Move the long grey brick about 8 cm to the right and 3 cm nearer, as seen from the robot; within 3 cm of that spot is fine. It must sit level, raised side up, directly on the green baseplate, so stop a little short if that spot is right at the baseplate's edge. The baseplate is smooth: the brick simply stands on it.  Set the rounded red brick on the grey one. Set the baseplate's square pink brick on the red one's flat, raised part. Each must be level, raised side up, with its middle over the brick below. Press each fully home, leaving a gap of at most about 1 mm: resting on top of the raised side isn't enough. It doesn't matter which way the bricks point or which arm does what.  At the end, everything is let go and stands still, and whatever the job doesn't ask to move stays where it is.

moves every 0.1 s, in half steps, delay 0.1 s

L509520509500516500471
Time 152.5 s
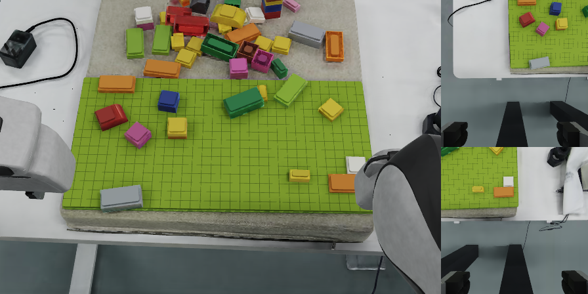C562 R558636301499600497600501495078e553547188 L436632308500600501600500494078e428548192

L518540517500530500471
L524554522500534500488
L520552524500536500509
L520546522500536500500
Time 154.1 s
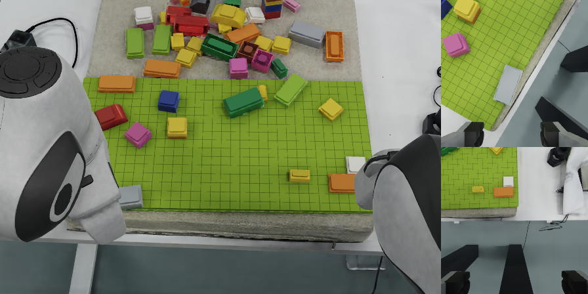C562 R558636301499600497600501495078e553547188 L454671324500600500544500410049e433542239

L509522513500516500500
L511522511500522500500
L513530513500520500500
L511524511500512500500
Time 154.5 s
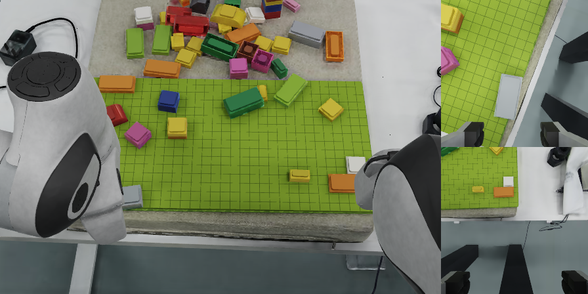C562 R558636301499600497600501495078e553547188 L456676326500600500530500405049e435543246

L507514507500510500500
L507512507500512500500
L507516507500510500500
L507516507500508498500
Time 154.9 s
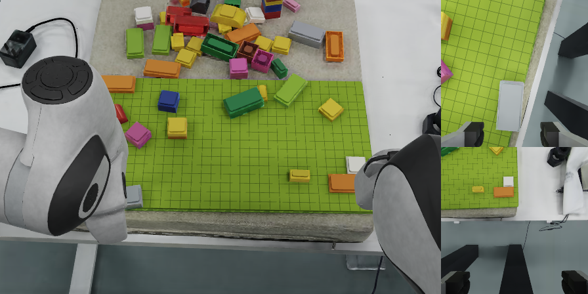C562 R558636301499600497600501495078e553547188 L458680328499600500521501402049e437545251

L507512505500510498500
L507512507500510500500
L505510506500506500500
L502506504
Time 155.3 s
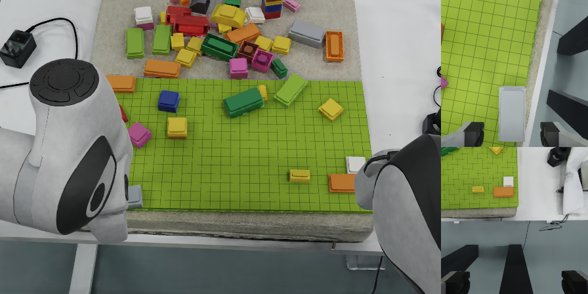C562 R558636301499600497600501495078e553547188 L459682329500600500515500401049e438546253

hold
hold
hold
L500514500
L500526500500502500500
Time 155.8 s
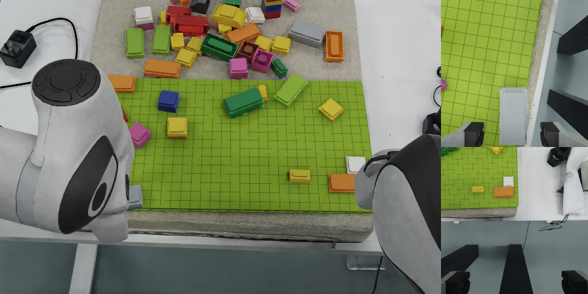C562 R558636301499600497600501495078e553547188 L459683329500600500515500401049e439547255

L500534500
L502528500
L502520502
L500516502
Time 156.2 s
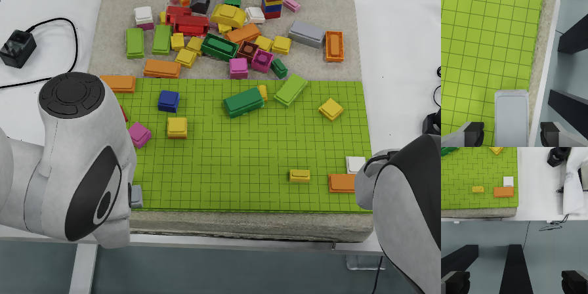C562 R558636301499600497600501495078e553547188 L459688329500600500514500401049e440548259

L500514502
L500512502
L500514502
L500516502
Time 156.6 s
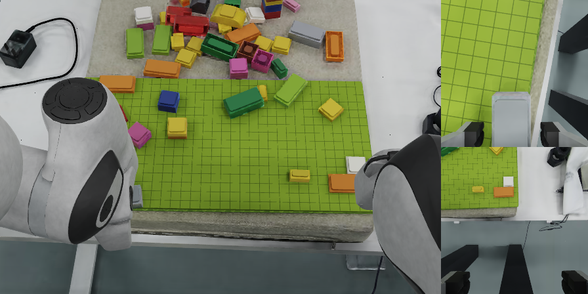C562 R558636301499600497600501495078e553547188 L459691329500600500514500401049e441550261

L500514502
L502506500
hold
hold
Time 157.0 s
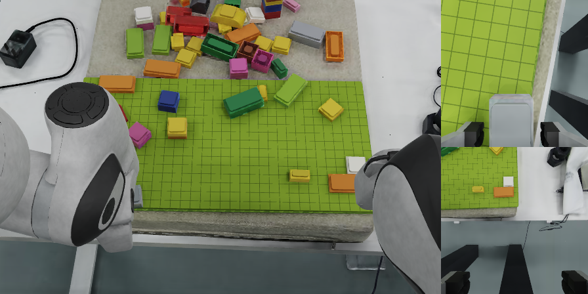C562 R558636301499600497600501495078e553547188 L459693329500600500514500401049e442551263

hold
L500500500498500500460
L500500500498500500460
L500500502500500500467
L500500502500500500469
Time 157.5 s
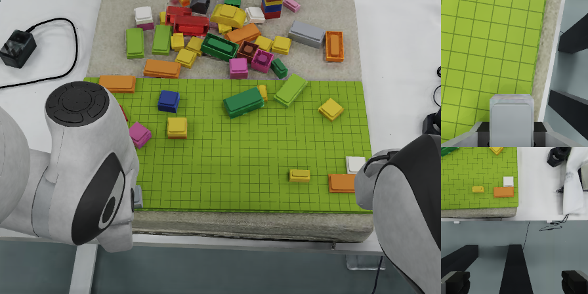C562 R558636301499600497600501495078e553547188 L459693329500600500514500401031e442551263

L500500500500500500469
L500500500500500500469
L510484499500502500490
L518466498500506500490
L544468494500510502490
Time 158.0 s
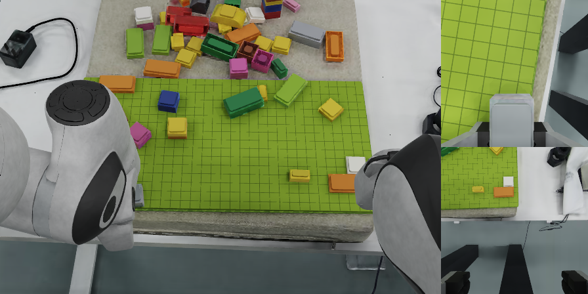C562 R558636301499600497600501495078e553547188 L461691329500600500513500401031e442550263

L560484493498514502490
L550502494498510500490
L538504501500506500490
L528504501500506500490
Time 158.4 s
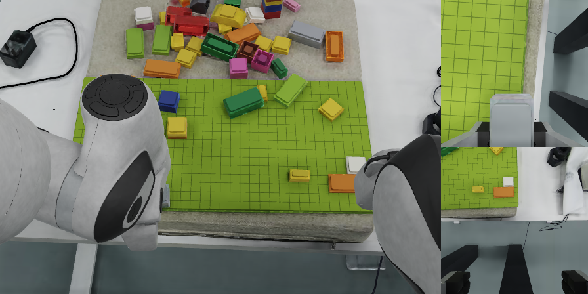C562 R558636301499600497600501495078e553547188 L471688328500600500505500400031e444549259

L538504499500508502490
L524504500
L512508501500504502490
L508512501
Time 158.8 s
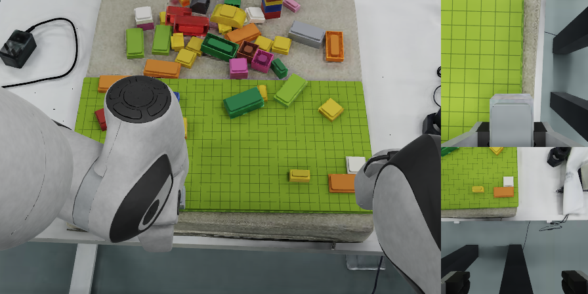C562 R558636301499600497600501495078e553547188 L477688327500600500500500400031e446550261

L512514501500504500490
L514512501
L506506499
L502508502
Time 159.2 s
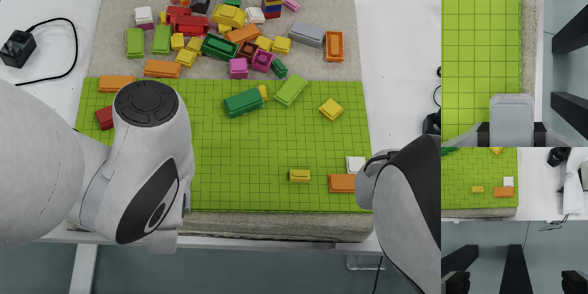C562 R558636301499600497600501495078e553547188 L479691327500600500498500400031e447551263

L502512502
L502516502
L502512502
L502504502
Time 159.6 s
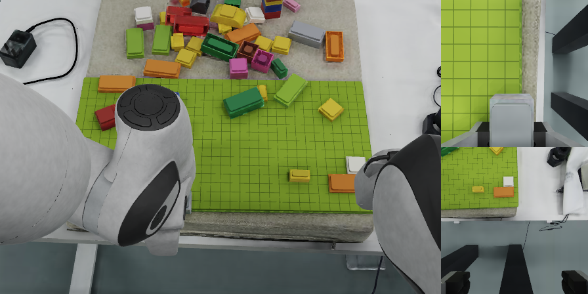C562 R558636301499600497600501495078e553547188 L479693327500600500498500400031e448552264

hold
hold
hold
hold
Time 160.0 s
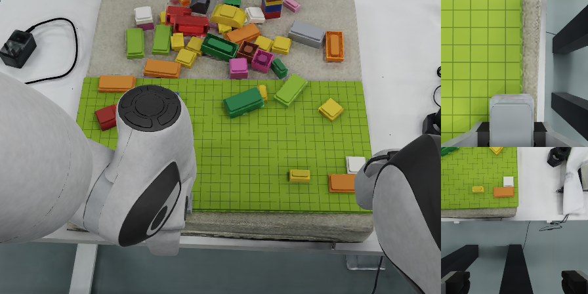C562 R558636301499600497600501495078e553547188 L480693327500600500498500400031e448552264

hold
hold
L498500500500500500519
L498500500500500500519
L500498498500502500519
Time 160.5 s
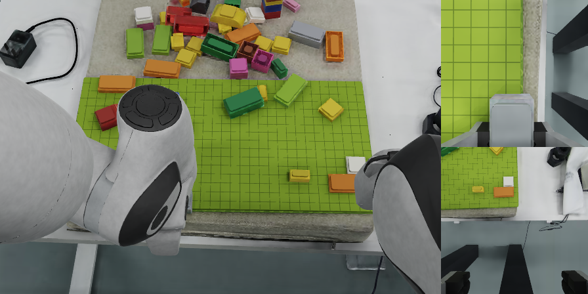C562 R558636301499600497600501495078e553547188 L479693327500600500498500400039e448552264

L500496498
L500472498
L500450500
L486438519500490500500
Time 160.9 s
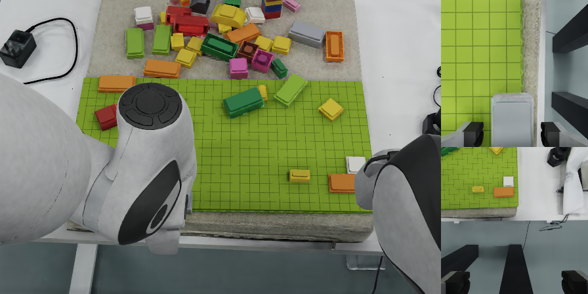C562 R558636301499600497600501495078e553547188 L480688328500600500497500400050e446551262

L469448537500482500500
L459478554498480500500
L461494556498482498500
L470504547500486498500
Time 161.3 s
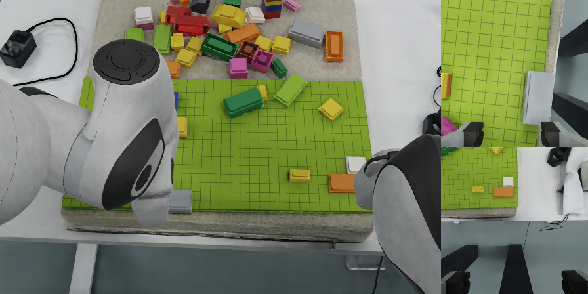C562 R558636301499600497600501495078e553547188 L473682336499600500510500401050e443549259

L468504549500486500500
L466500551500482500500
L468498551500484500500
L468500549500486498500
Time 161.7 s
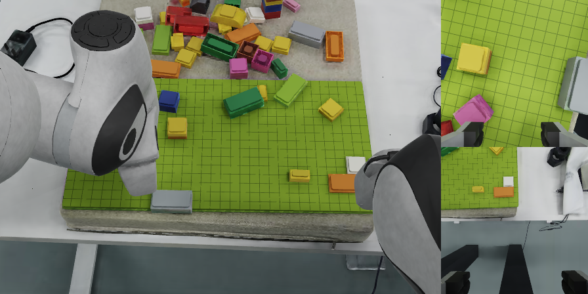C562 R558636301499600497600501495078e553547188 L465682347499600500522501403050e442552265

L466500551498484498500
L466500551498484498500
L474502543500488500500
L483500532500490500500
